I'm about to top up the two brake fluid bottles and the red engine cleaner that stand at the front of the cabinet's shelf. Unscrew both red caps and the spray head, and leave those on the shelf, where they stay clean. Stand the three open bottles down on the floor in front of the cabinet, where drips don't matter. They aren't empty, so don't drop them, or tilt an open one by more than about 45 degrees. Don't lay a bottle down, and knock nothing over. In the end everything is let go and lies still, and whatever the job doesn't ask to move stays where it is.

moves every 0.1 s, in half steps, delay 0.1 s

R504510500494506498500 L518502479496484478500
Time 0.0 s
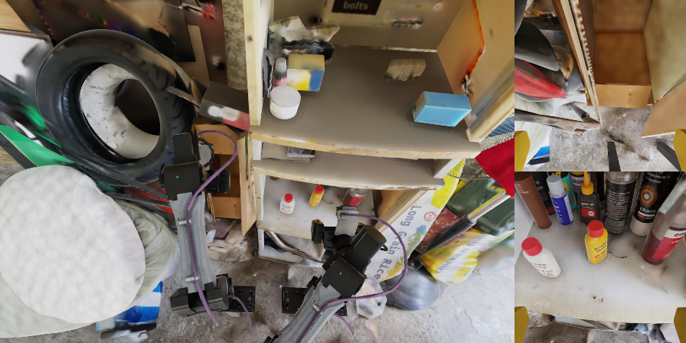C558 R554690325503555583600503495093 L458667350500587550600502496093

R508520503488514497500 L537506461493468455500
R499534508484516495489 L565506431488446423500
R497542512482520495489 L587506402481430400500
R480550521482516493483 L602504395474422386500
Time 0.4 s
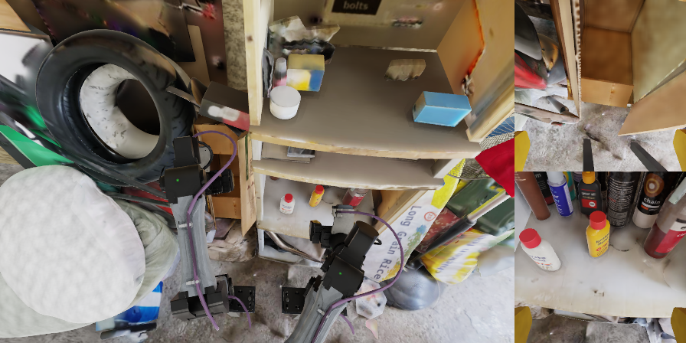C558 R552694326503561579600501495086 L463668346510587549598483511093

R472550530482514493489 L608508400469418377500
R439550562486500497482 L608518420461426379500
R419552588488492501487 L605524435457434381500
R414544606494482502489 L604532455452444386500
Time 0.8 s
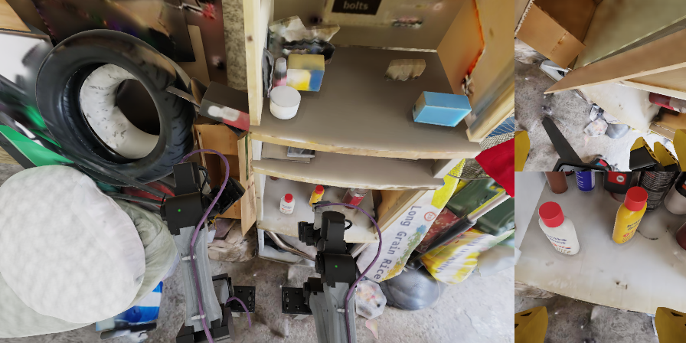C558 R540703331497571570600499506064 L476671332536580547566442548093

R418530612502478504495 L600534471450452392500
R447516590504484502500 L599542485447464398500
R467508568504490502500 L601546491447474402500
R480496533502492502500 L599560485441484407500
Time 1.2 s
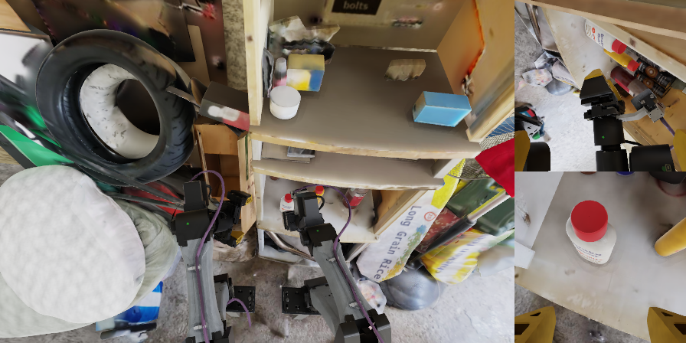C558 R529715343490579560599499517057 L489682326562569538520439577093

R487488513500494502500 L600566479440492413500
R487482507502494502500 L593578463437502423500
R487480507504494502500 L588586446437510433500
R487482507502494502500 L571580437446514448491
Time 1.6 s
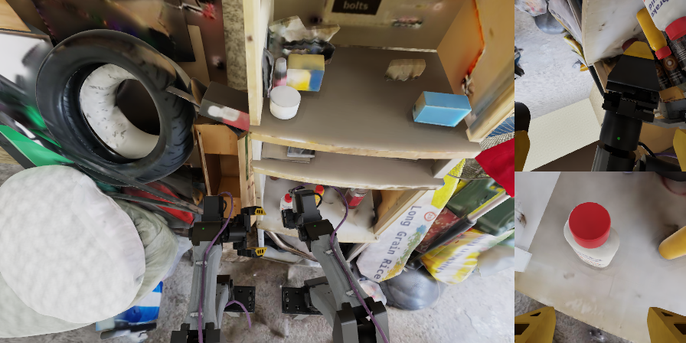C558 R529717345491580559599499517057 L503700320583552519498468595093

R487482507502494502500 L557572432453516460491
R487482507502494502500 L537558434462514475490
R488482505502494502500 L523554433467514488495
R488482505502494502500 L513528455479510490500
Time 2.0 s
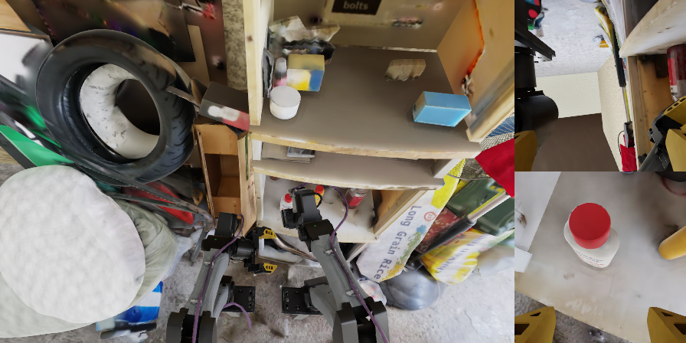C558 R529716345490580559599499517057 L510716309590543501502492600082

R490486503 L508508473487506491500
R492492501 L507494486491504491500
R492494501 L507492488491504491500
R494494502 L507492486491504491500
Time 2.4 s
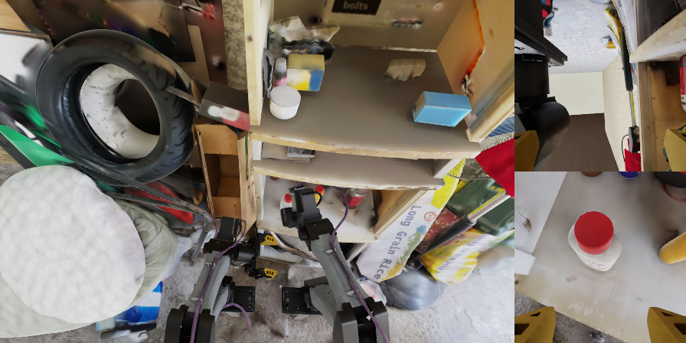C558 R528715346490580560598499518057 L511719306590543498504496600081

R494496500 L507492486491504491500
R496494500 L507490486493504489500
R496494500 L507490486493504489500
R496496500 L505490486493504491500
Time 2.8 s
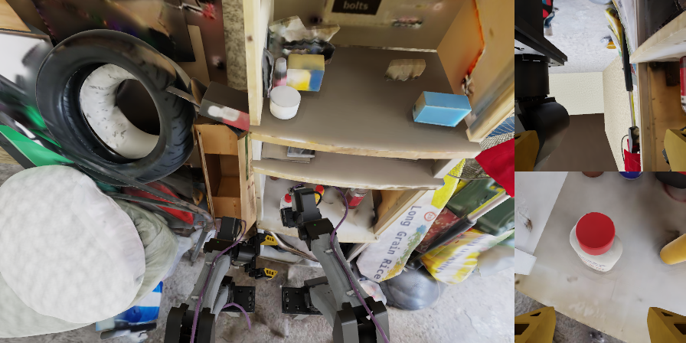C558 R528715346489580559598500518057 L511720306590543498504496600081

R496494500 L505490486493504491500
R496494500 L505490486491504491500
R496494500 L505490486491504491500
R496494500 L505490486491502491500
R496494500 L505488486493504491500
R496496500 L505488486493504491500
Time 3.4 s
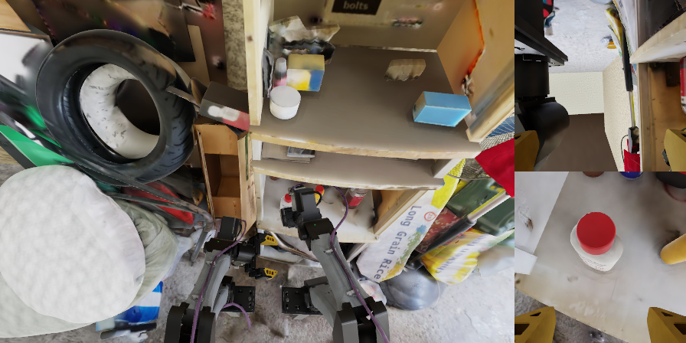C558 R528715346489580559598500519057 L511720306590543497505497600081

L505490486493504491500
L505488488495502490500
L505488488495502490500
L505488486493504491500
L505490486493504491500
L505490486493504491500
L505488486493502491500
L505488486493502491500
L505490486493504491500
L505490486493504491500
R494496532508500501500 L505490486493504491500
R488492561514500503500 L505488486493502491500
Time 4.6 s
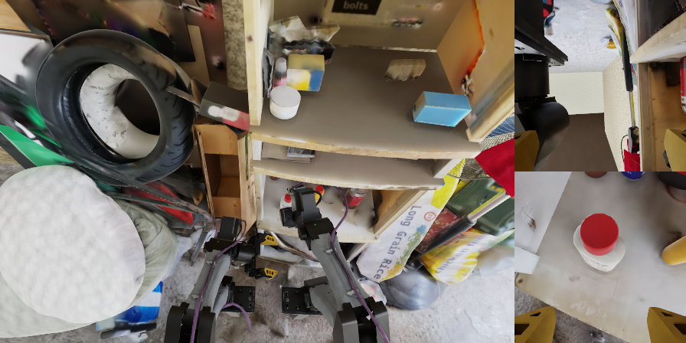C558 R527715346488580559598500520057 L511720306590543497505497600081

R482496587516500503500 L505490486493504491500
R479496601518500503500 L505490486493504491500
R482504581510500501500 L505490486493504491500
R488512555502500500500 L505490486493502491500
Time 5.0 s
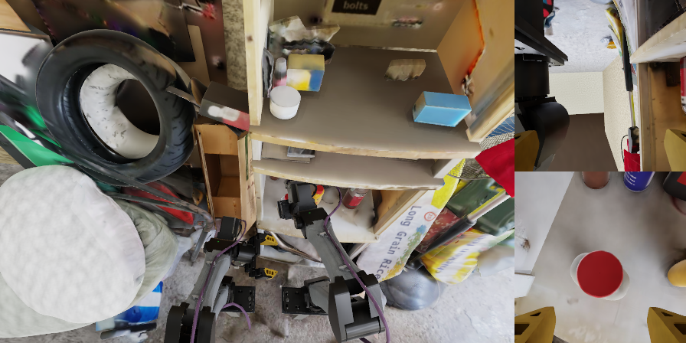C558 R525718355488580558598500520057 L511720306590543497505497600081

R494506532 L505488486493502491500
R499500520 L505490486493504491500
R499494514506502500500 L505490486493504491500
R499494514506502500500 L505490486493504491500
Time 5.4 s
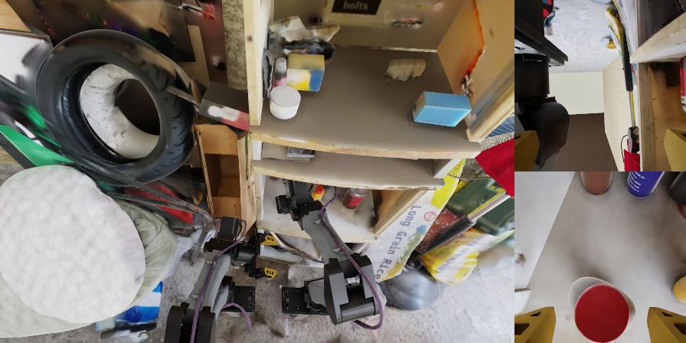C558 R524720359488582557598500520057 L511720306590543497505497600081

R499494514506502500500 L505490486493502491500
R501494514506502500500 L505488486493502491500
R501496512506502500500 L505490486493504491500
R501496512506502500500 L505490486493504491500
R501496512506502500500 L505490486493504491500
R501496512506502500500 L505490486493502491500
R501496512506502500500 L505490486493502491500
R501496510 L505490486493504491500
R501500508 L505490486493504491500
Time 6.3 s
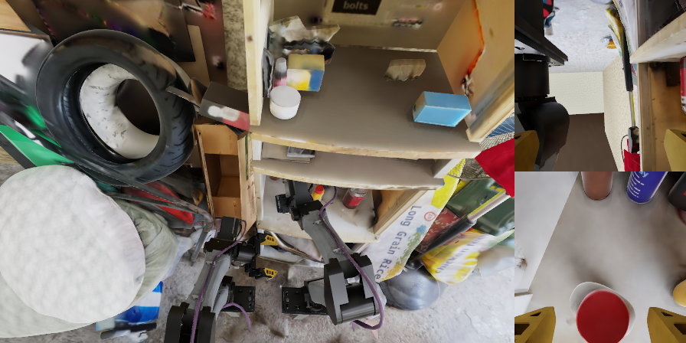C558 R524719360488580558598500520057 L511720306590543497505497600081

R502502504 L505490486493504491500
R504502502 L505488486493502491500
L505488486493502491500
L505490486493504491500
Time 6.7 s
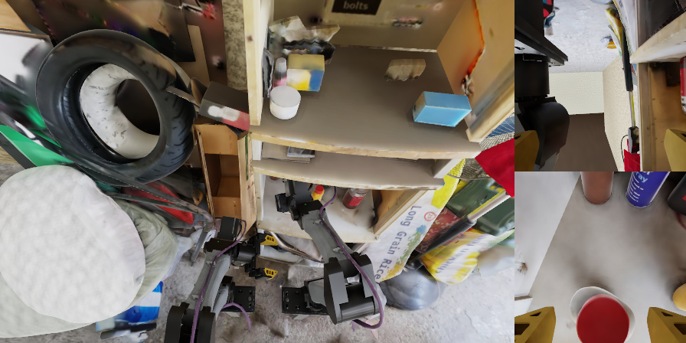C558 R524719361488580559598500520057 L511720306590543497505497600081

L505490486493504491500
L505490486493504491500
L505490486493502491500
L505490486493502491500
L505490486493504491500
L505490486493504491500
L505490486493504491500
L505490486493502491500
R500502498500500500460 L505490486493502491500
R500502498500500500460 L505490486493504491500
R500502498500500500463 L505490486493504491500
R500502498500500500471 L505490486493502491500
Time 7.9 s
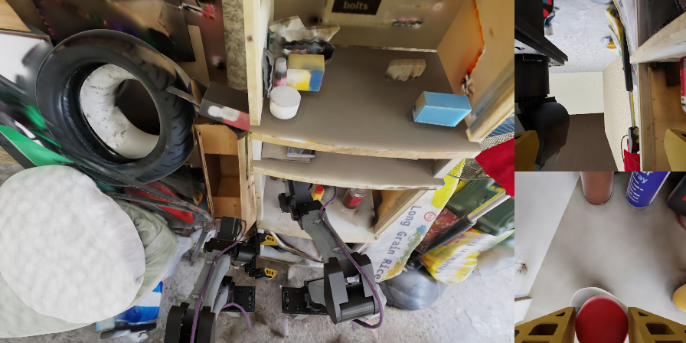C558 R524719361488580559598500520030 L511720306590543497505497600081

R500502498500500500471 L505490486493502491500
R500502498500500500471 L505490486493504491500
R506494474490500499490 L505490486493504491500
R512486449480500497490 L505490486493504491500
R521480403476500496490 L505490486493502491500
R530476364474500494490 L505490486493502491500
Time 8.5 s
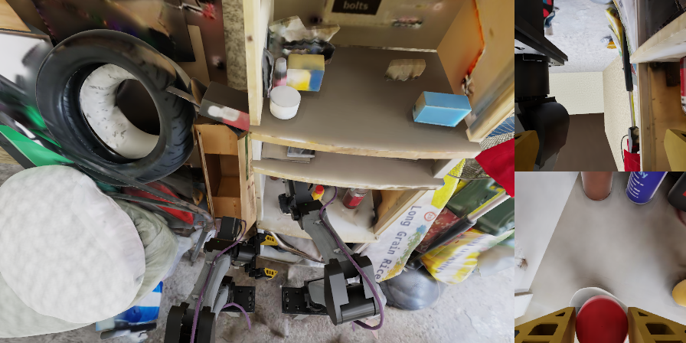C558 R524718358488582557598500520030 L511720306590543497505497600081

R533476324474498494490 L505490486493504491500
R537494294470496494490 L505490486493504491500
R538508280465498491490 L505490486493504491500
R534510278465498487490 L505488486493502491500
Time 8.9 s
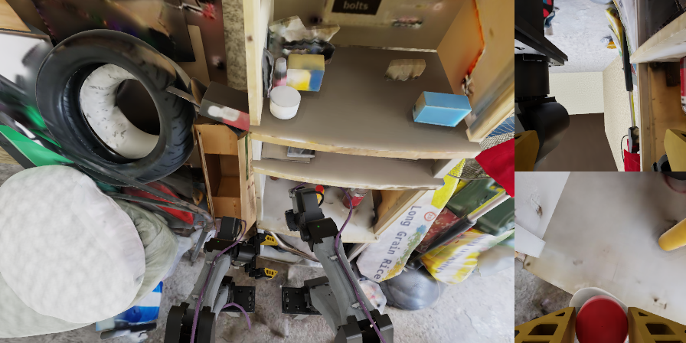C558 R529710337489583555598500521030 L511720306590543497505497600081

R528498330481510489490 L505488486493502491500
R535486376497526490490 L505490486493504491500
R519474437510530497490 L505490486493504491500
R502458478522528504490 L505490486493504491500
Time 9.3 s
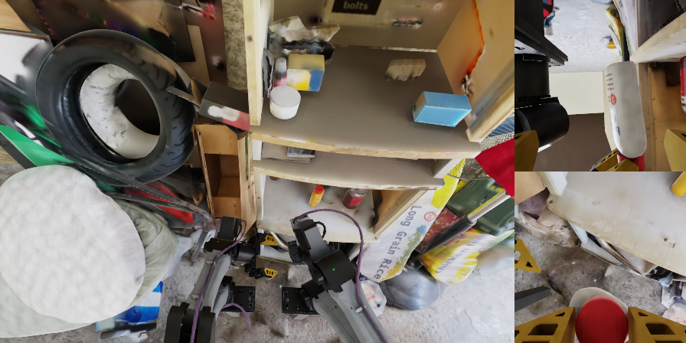C558 R528707313487585551597499526030 L511720306590543497505497600081

R488452497523524510490 L505490486493502491500
R482456501521522512490 L505488486493502491500
R466464500517516511490 L505490486493504491500
R450470498513508511490 L505490486493504491500
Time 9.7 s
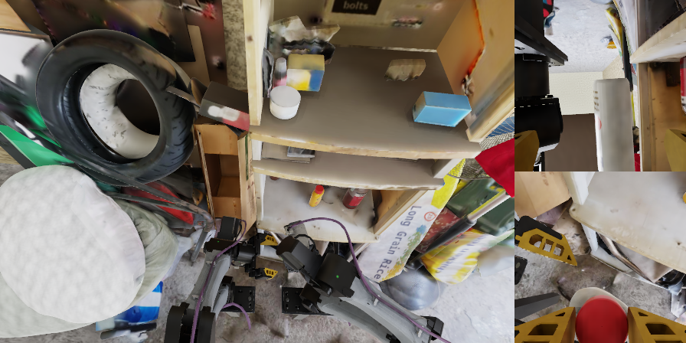C558 R519703309481580557596503528030 L511720306590543497505497600081

R448476496512500505490 L505490486493504491500
R450478496510494503490 L505490486493502491500
R470482500508492501490 L505488486493502491500
R490484501508492497490 L505490486493502491500
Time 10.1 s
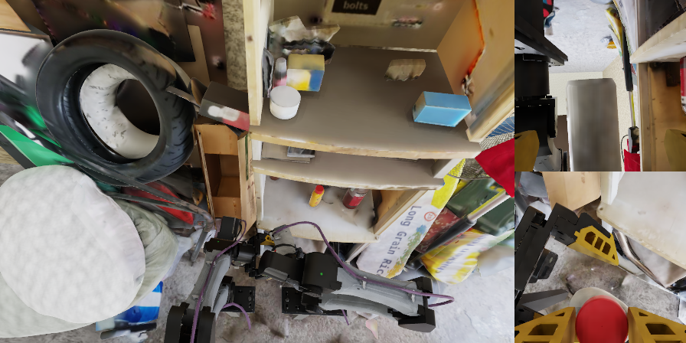C558 R511703306477580555593502535030 L511720306590543497505497600081

R504482504508496499490 L505490486493504491460
R506482504508498499490 L505492486491504491460
R508482507508498499490 L505490486493504491460
R508484505506498498490 L505490486493502491460
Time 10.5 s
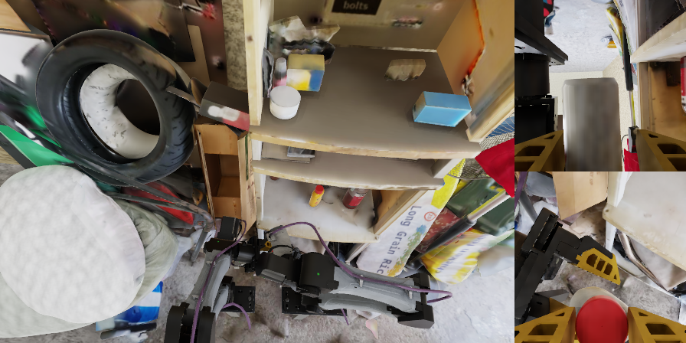C558 R509703306477580556593501537030 L511719306590543497505497600038

R506486500 L505492488495502492467
R506488498 L505492488494502494470
R506488498 L505494488494502494470
R506488498 L505494488494502494470
R506488498 L505494488494502494490
R506488498 L505494488494502494490
R506488500 L505494490494502494490
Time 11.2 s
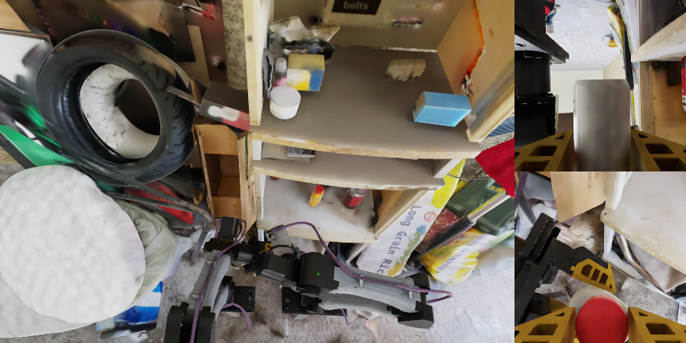C558 R510702306477579557593501537030 L511719306591542496505498600030

R506488500 L503494490494502494490
R506490500 L503496490494502496490
R504492500 L503496490496502496490
R504492500 L503496490496502496490
R504492500 L503496490496502496490
R506492500 L503498490496502496490
R504492500 L503498490496502496490
R504492500 L503498490494502496490
R504492500 L503498490494502496490
R504492500 L503498490496502496490
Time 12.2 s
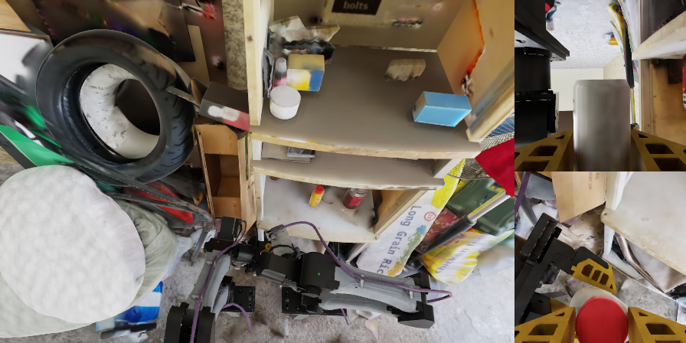C558 R510702306477579557593501537030 L511719306591541496505499600030

R504492500 L503498490
R504492500 L503498490
R504492500 L501500490496502496490
R504494500 L501500492
R504496502 L501500492
R504496502 L501500492
R504496502 L501500492
R499504488484490493507 L501500492
R496512474467480486500 L501500490
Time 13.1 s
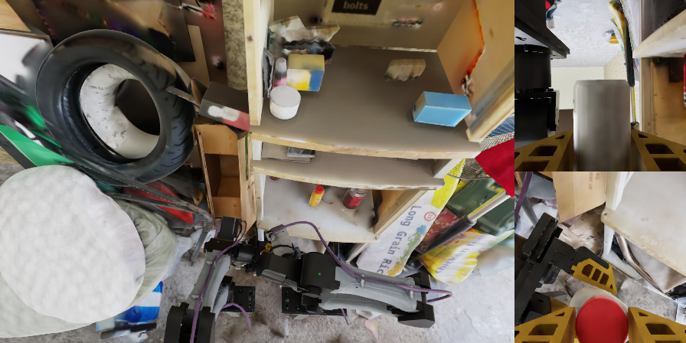C558 R510701306477579556592500538030 L512718306592540496505499600030

R495514462445476480500 L501500492
R498516450431474477500 L499504492
R502516450424480474500 L498506494
R508514450422486476500 L496510494
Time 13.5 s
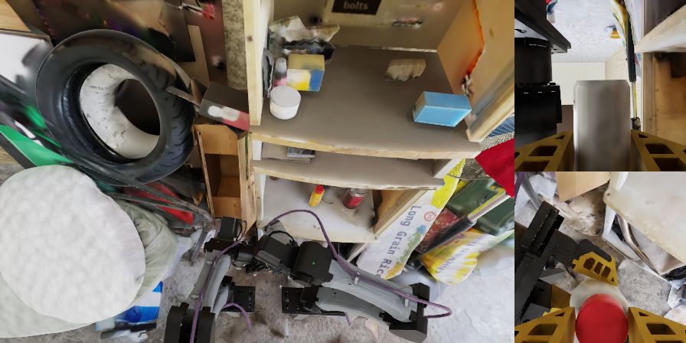C558 R510700305483590540591498542030 L512717305593537495506499600030

R509512455420494476500 L496512496498500506490
R511508457422498476500 L496512496498500506490
R508508473444452476500 L496512496500500506490
R505510488463404481500 L496510496
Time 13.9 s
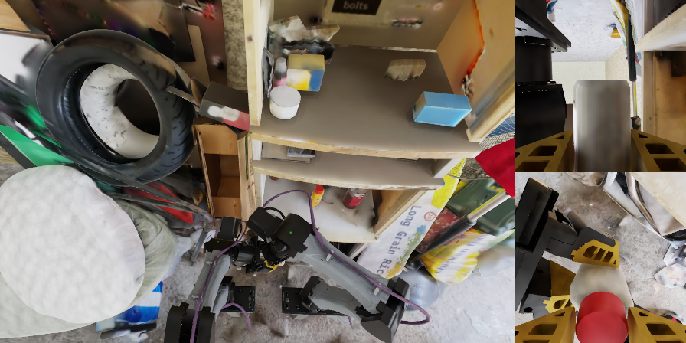C558 R510700305496599510588498547030 L512717305593537495506499600030

R502508496483364491500 L496510496
R498506504492342495500 L496508494
R500504502496338498500 L499506492
R500504502496342498500 L499506492
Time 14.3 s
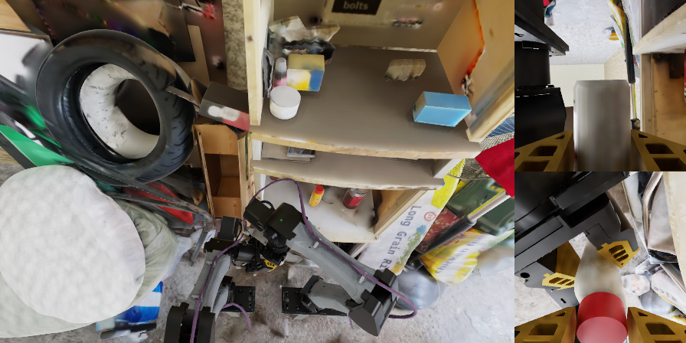C558 R510701305500600502547498588030 L512717306592538496506498600030

R500504500494346498500 L497506490
R500504498494350498500 L497508490494500502490
R500502498494352498500 L497506488494500502490
R500502498494352498500 L499506488494502502490
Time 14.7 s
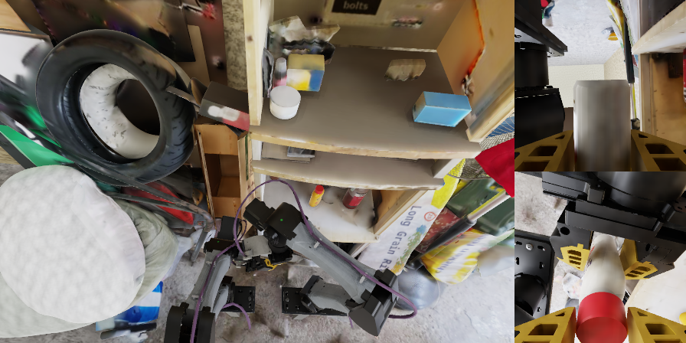C558 R510700305500600502473498596029 L512718306592539497505497600030

R500504498494354498500 L501500486494502498490
R500508498494354496500 L501498484492502495490
R504496494496384498500 L501496484492502495490
R507486492496414500500 L503496484490504493490
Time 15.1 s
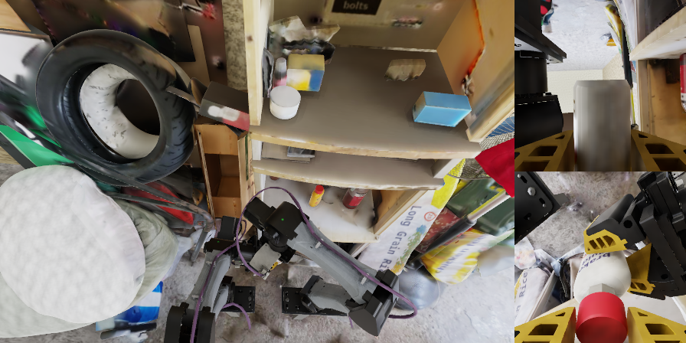C558 R510699305499600503417498555029 L511719307591542497504496600030

R509474491498470502500 L503494484492504493490
R513470487498512504500 L503492484492504493490
R515484485494524502500 L503492484492504493490
R515500485492522497500 L503492484492502493490
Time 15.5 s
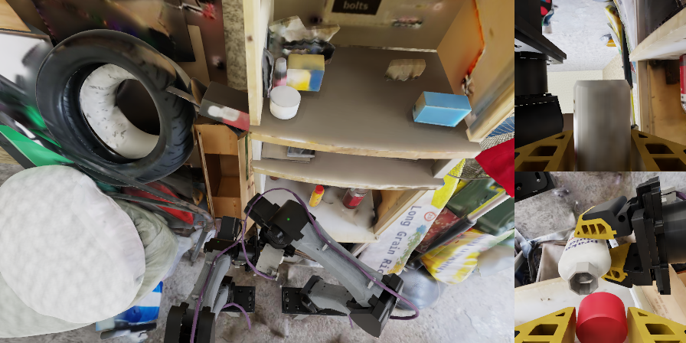C558 R508692307492599509407489536029 L511719307591542497504496600030

R519514489490538501500 L503492484492502493490
R523516494491558507500 L503492484492504493490
R532516500497586520500 L503494484490504493490
R540518505498606530500 L503494484490504493490
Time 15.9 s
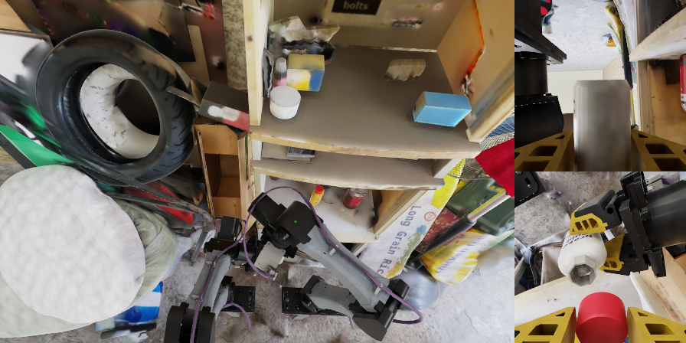C558 R509690308488598513415483549029 L511719307591542497505496600030

R550524508499624536500 L503492484492502493490
R551526510501632542500 L503492484492502493490
R549532516499634546500 L503492484492502493490
R547536521498632550500 L503494484490504493490
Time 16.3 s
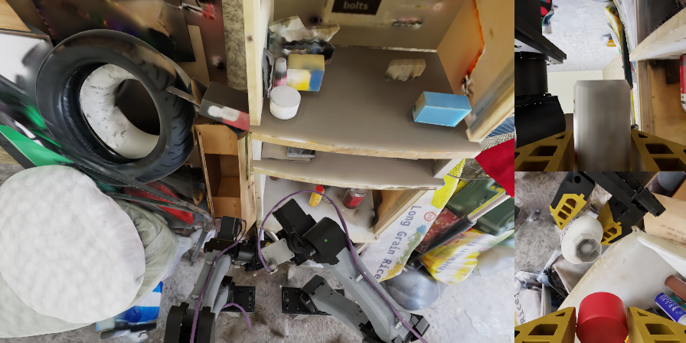C558 R518688308479593529458465584029 L511719307591542497505496600030

R536548535492630556500 L503494484490504493490
R523558546488624561500 L503494484490502493490
R520570556485626567500 L503492484492502493490
R516572559485626573500 L503492484492502493490
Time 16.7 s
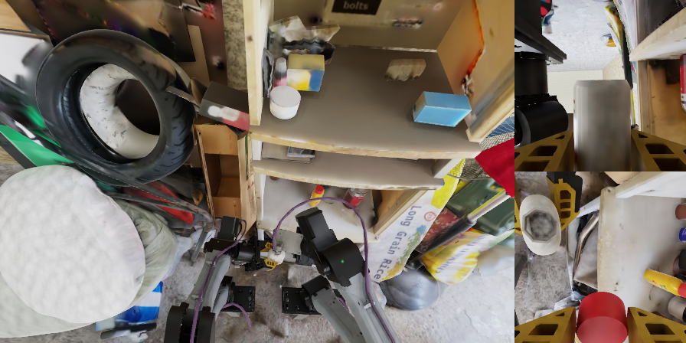C558 R526693312481588545525460588029 L511719307591542497505496600030

R520574562487630575500 L503494484490504493490
R523572564488632577500 L503494484490502493490
R525570596498634578500 L503494484490502493490
R525568628506634577500 L503492484492502493490
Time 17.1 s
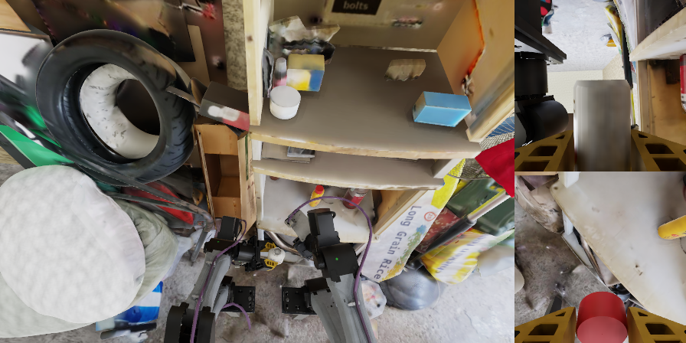C558 R532702320487585552582480553029 L511719307591542497505496600030

R507572659510596553500 L503494484490504493490
R495578676508560529500 L503494484490502493490
R486588663499528508500 L503494484490502493490
R480596641492510499500 L503492484492502493490
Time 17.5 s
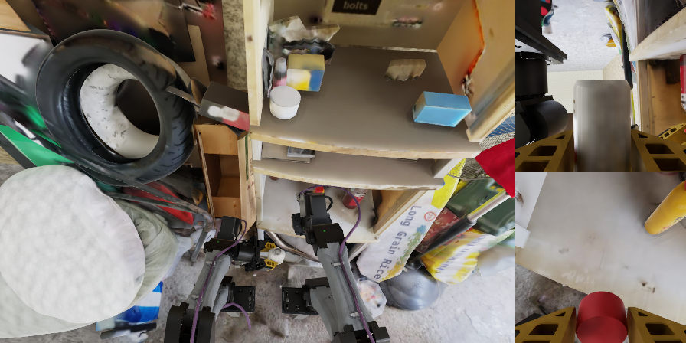C558 R533717343493586551599500513029 L511719307591542497505496600030

R483588599482504497500 L503494484490504493490
R487574573478502496500 L503494484490502493490
R493562546478502498500 L503494484490502493490
R497562520474502498500 L503492484492502493490
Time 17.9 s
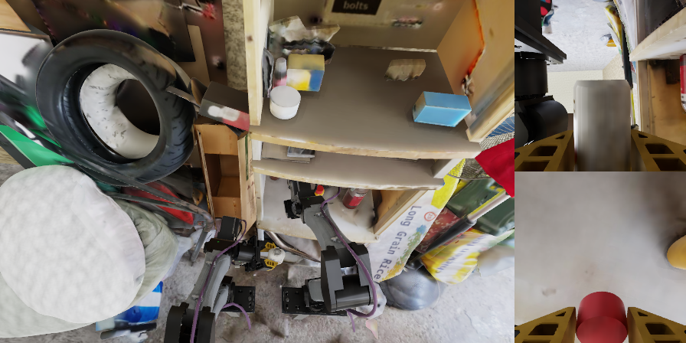C558 R530728355495592540599499515029 L511719307591542497505496600030

R500546500482502499500 L503494484490504493490
R503534492486502501500 L503494484490504493490
R503526482490504501500 L503494484490502493490
R503526482490504501500 L503492484492502493490
